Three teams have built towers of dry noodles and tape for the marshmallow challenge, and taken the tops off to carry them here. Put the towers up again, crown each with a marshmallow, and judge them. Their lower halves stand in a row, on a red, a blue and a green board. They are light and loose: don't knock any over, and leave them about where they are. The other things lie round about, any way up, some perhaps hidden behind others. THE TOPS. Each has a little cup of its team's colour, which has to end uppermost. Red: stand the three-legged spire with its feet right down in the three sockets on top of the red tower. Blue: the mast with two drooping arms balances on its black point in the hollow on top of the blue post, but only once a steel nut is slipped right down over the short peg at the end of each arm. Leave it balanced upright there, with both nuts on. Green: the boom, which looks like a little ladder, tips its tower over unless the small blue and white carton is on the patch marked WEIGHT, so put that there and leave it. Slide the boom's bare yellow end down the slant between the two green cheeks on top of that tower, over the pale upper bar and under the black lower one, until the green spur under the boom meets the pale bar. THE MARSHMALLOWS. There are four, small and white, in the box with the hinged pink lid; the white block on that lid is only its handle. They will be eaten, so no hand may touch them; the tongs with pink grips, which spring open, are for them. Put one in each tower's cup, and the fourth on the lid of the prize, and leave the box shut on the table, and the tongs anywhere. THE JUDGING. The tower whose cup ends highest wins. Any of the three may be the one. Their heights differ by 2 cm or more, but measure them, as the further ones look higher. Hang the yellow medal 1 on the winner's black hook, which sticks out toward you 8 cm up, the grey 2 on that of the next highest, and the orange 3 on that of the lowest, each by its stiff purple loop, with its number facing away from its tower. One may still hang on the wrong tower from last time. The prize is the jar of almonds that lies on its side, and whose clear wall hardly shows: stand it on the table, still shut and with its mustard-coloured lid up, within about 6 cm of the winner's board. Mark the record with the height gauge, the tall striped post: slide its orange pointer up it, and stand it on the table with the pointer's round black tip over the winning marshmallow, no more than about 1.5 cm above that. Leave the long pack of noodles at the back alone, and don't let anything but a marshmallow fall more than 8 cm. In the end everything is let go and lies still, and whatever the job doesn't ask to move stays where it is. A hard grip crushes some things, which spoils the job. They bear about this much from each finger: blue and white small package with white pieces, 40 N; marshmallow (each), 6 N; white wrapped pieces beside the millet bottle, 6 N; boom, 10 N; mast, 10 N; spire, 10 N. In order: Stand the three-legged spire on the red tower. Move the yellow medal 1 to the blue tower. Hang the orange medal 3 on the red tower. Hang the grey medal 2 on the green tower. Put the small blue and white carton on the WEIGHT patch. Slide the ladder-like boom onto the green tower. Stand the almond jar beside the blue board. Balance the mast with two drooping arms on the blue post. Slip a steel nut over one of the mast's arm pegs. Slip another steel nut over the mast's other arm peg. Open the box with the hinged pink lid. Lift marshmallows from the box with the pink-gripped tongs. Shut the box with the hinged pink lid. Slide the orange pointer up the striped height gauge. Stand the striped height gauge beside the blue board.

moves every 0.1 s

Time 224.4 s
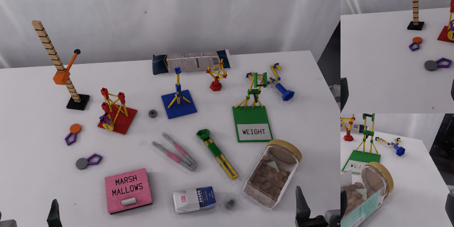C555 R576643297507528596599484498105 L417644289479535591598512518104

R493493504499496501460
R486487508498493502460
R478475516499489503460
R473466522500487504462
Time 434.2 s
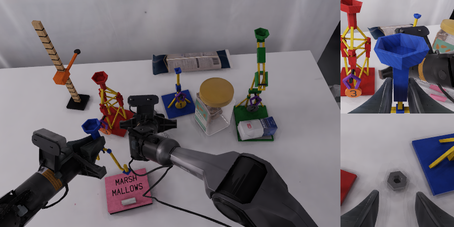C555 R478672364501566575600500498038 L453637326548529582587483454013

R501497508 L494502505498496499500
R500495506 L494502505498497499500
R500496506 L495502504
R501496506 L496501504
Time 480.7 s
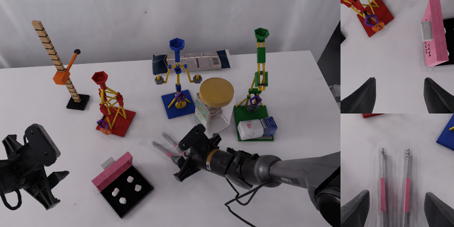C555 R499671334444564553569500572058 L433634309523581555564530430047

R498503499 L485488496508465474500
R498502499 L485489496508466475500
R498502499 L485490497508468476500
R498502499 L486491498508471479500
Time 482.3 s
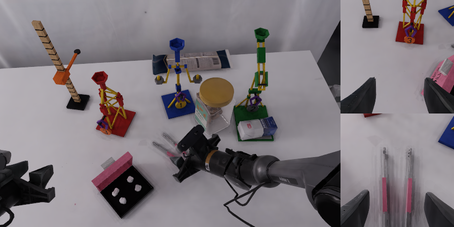C555 R499671334444564553569500572058 L426629305515562577598500482047

L497499501
L497499501
L497499502
L497499502
L497499502
R496505505 L497499502
R492509509 L497499502
R491509510 L497499502
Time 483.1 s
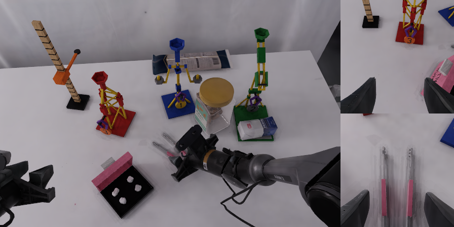C555 R497674335444564553569500572058 L426629305515562577598499482047

R491508509 L497499502
R492506508 L497499502
R493505507 L497499501
R494505507 L498499501
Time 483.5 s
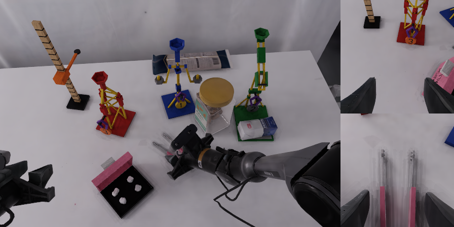C555 R495676337445564553569500572058 L426629305514561578598500483047

R496503504 L499499501
R496502504
R496502505 L498499501
R495503506 L498499500
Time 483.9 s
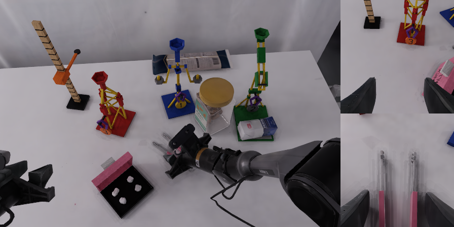C555 R494678338444564553569500572058 L426629305514561578598500483047

R496502504
R498501502
hold
R499499501
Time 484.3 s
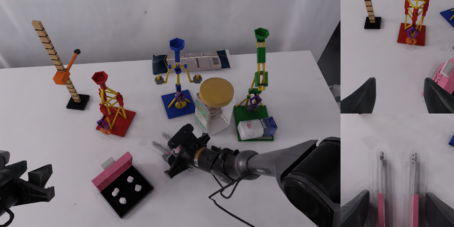C555 R493678339445564553569500572058 L425629305514561578599500483047

hold
R499498501
R499498501
hold
R500498501
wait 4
R500499501500500500495
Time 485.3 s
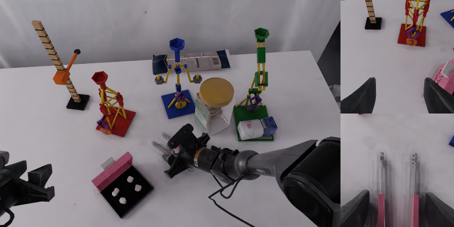C555 R493678339444564553569500572057 L425629305513560579599500484047

R500499501500500500495
R500499501500500500490
R500500500500500500490
R500500500500500500490
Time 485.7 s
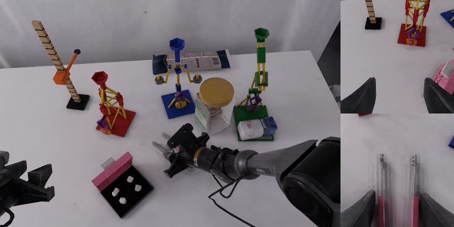C555 R493678339444564553569500572044 L425629305513560579599500484047

R501500500500500500490
R501500500500500500491
R501500500500500500495
hold
